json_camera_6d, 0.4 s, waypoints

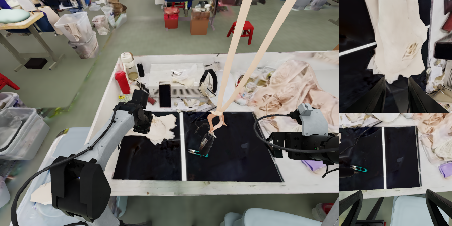R 352 92 413, 7 12 99, 100 1 -7, 98. L -110 61 689, 11 27 96, 19 -95 25, 36. Camera 716, -3 -60 -80
{"right": {"position": [0.352, 0.092, 0.413], "rotation": [0.014, -0.993, 0.118, 0.997, 0.005, -0.072], "gripper": 0.098}, "left": {"position": [-0.110, 0.061, 0.689], "rotation": [-0.975, -0.156, 0.160, 0.192, -0.949, 0.249], "gripper": 0.036}}

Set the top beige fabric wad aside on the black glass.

{"right": {"position": [0.352, 0.092, 0.413], "rotation": [0.014, -0.993, 0.118, 0.997, 0.005, -0.072], "gripper": 0.098}, "left": {"position": [-0.105, 0.112, 0.771], "rotation": [-0.975, -0.155, 0.162, 0.192, -0.948, 0.252], "gripper": 0.036}}
